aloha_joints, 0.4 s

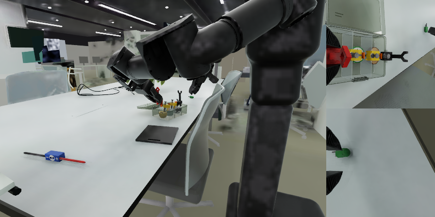R joints -39 -90 62 -117 53 -15 50, 393 -431 47, 41 -16 -90, 43 90 3, 32. L joints -58 43 -67 -84 25 7 -73, 441 68 96, -25 -71 -65, -94 33 1, 24. Camera 89 833 297, 38 -89 -28, -92 -39 -1
[-1.019, 0.757, -1.165, -1.469, 0.438, 0.127, -1.275, 0.25, -0.673, -1.571, 1.081, -2.049, 0.931, -0.268, 0.878, 0.34]

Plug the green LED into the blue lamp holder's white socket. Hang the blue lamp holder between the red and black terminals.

[-1.019, 0.757, -1.165, -1.469, 0.438, 0.127, -1.275, 0.13, -0.644, -1.602, 1.111, -2.077, 1.019, -0.219, 0.832, 0.35]
